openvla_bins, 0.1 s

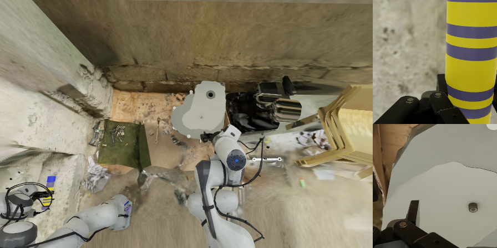R 143 43 867, -6 -23 97, -99 14 -3, 88. L -889 446 1045, 2 26 97, -100 1 2, 41. Camera 1236, 0 -27 -96

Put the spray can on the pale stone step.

128 128 128 128 128 128 255 128 128 128 128 128 128 21
